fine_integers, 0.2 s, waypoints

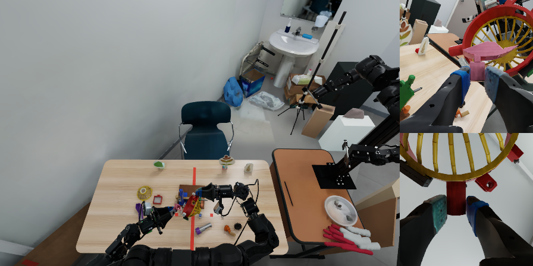R 268 -48 422, -3 100 2, -67 -4 74, 15. L 213 60 360, 47 -88 6, -79 -39 48, 14. Camera -68 -62 1273, 62 0 -78, -1 -100 -1
26825,-4782,42247,-7104,17695,18330,1546,21309,5979,35977,15772,-4644,12329,1355

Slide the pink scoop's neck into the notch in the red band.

27087,-3849,44349,-10579,15910,17565,0,20842,5261,36563,15419,-4819,12304,0
